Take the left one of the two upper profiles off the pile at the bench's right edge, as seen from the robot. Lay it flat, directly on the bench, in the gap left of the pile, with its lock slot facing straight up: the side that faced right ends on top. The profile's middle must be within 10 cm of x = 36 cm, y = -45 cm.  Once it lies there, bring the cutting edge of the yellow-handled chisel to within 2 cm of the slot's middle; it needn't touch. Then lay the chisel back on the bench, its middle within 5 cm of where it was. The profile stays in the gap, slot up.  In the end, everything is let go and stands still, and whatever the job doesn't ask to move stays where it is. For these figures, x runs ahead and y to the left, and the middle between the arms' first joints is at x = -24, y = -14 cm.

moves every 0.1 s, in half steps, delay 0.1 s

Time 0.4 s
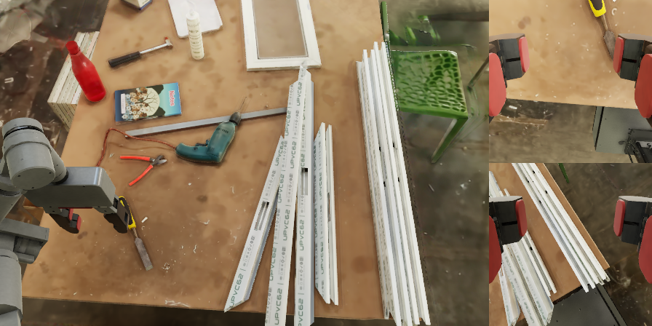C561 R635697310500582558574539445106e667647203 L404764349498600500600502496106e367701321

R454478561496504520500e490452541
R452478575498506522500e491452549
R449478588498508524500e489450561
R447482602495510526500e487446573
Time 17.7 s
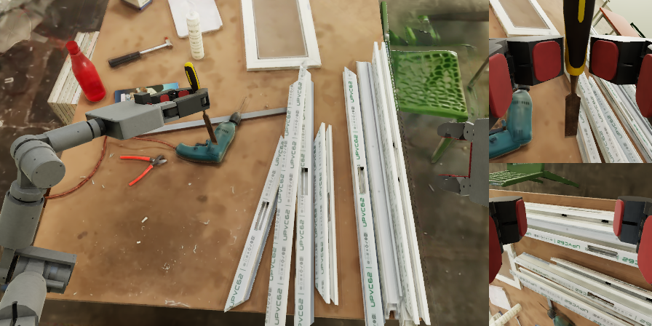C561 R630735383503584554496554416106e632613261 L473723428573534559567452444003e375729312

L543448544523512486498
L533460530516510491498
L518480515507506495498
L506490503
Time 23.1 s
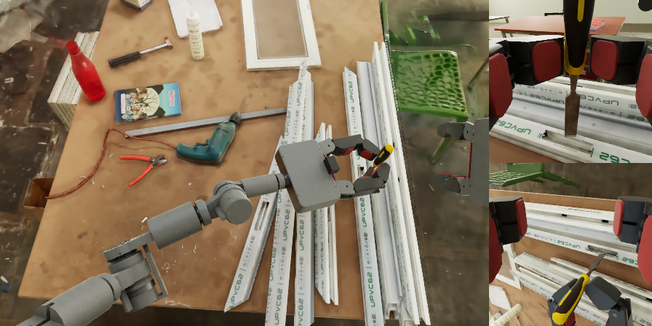C561 R630735383503584554496554416106e632613261 L594750391594518530529512405003e434727318

L470402509474500499498
L461398513468500498498
L459400511464500499498
L460400509464500499498
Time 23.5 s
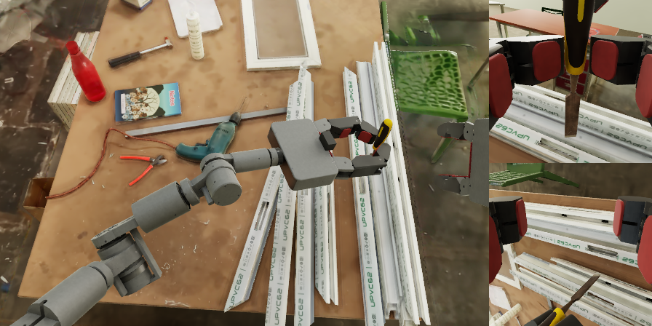C561 R630735383503584554496554416106e632613261 L588729393594523526529492405003e429718324

L460402509464500499498
L458404507462500499498
L460402507462500497498
L469420504470502497498
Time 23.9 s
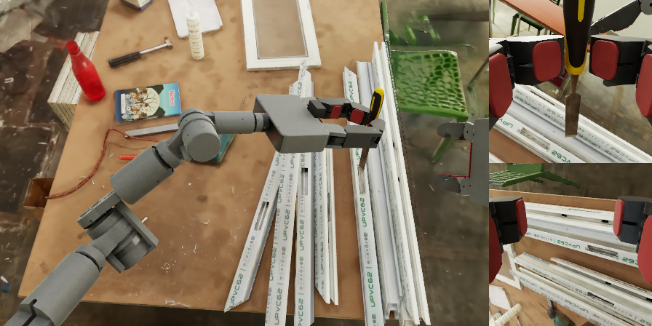C561 R630735383503584554496554416106e632613261 L578709396594529519529465411003e427701330

L477442502480502498498
L490470498490500500498
L498490498
hold
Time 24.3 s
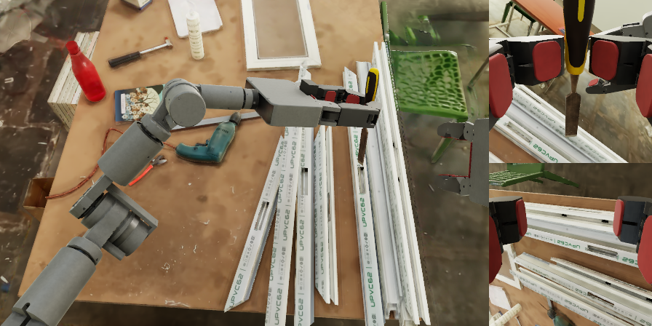C561 R630735383503584554496554416106e632613261 L575698396594530515528454416003e427689331

hold
hold
L496504501e500500500
L483516503495498503498e491500502
L467532504490498508498e483498505
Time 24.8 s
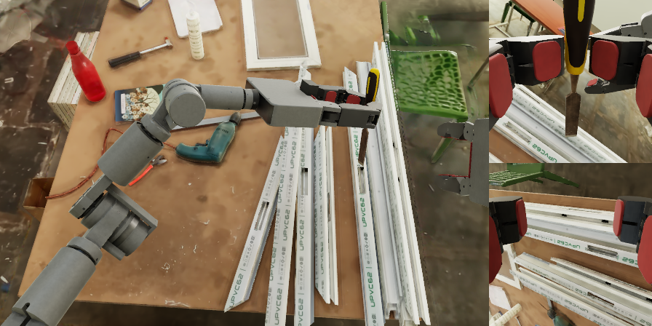C561 R630735383503584554496554416106e632613261 L574699396594531515529454416003e427689332

L448548507486496512498e473498505
L432564506481492515498e460504509
L416578505476490518498e452504507
L395594505473486524498e446502506
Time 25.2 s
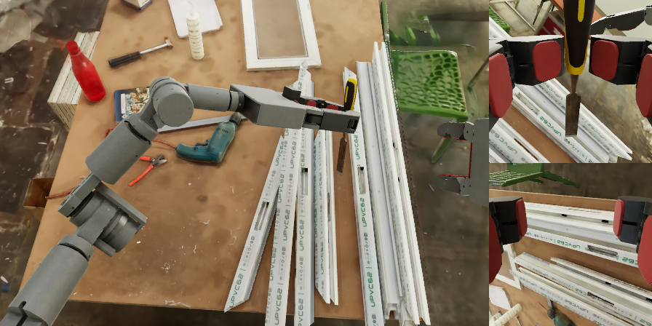C561 R630735383503584554496554416106e632613261 L562711397590541514537446424003e420690333

L380604502471482527498e438502505
L362614499468480529498e434502504
L345620494466476530498e429502499
L330624487465472534498e425500496
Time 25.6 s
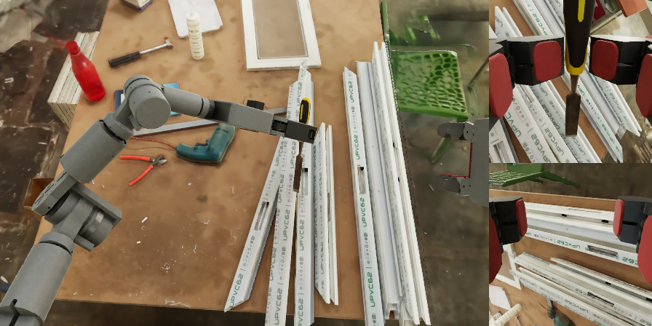C561 R630735383503584554496554416106e632613261 L535733397577562515558441444003e407690334

L319624479465468536498e426500493
L308618471467464537498e425500488
L300612461467462537498e423498486
L295602454469462537498e428494483
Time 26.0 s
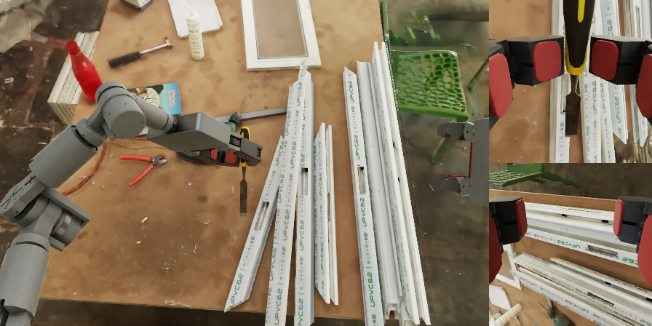C561 R630735383503584554496554416106e632613261 L496759392555583512583449477003e391690332

L294590448473460538498e433494479
L303576442475460536498e437494478
L312562439477462534498e445492478
L328548438480464533498e451492479
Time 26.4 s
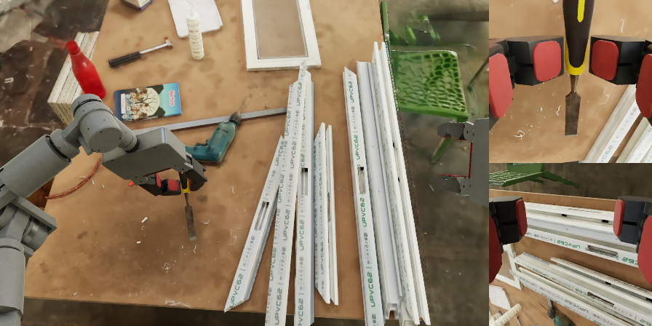C561 R630735383503584554496554416106e632613261 L453777380527596506595473512003e377689328

L348536442484468530498e457492480
L370526446487472524498e461494481
L397516455490478521498e471494482
L425510466493484515498e480496488
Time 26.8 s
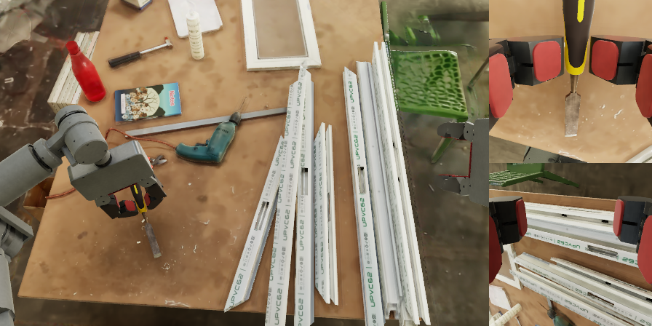C561 R630735383503584554496554416106e632613261 L422785368506600499593495536003e368688324

L459506480497490508498e487498492
L485502493e496498497
hold
hold
